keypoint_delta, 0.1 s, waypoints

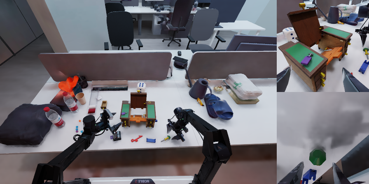R 234 821 361, -30 95 -13, 42 0 -91, 46. L -128 682 415, 77 21 61, 62 2 -79, 83. Camera 865, 1 72 69, 100 -1 0

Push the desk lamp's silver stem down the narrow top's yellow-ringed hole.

R497515500496500504501501496 L500500500503499496498500503
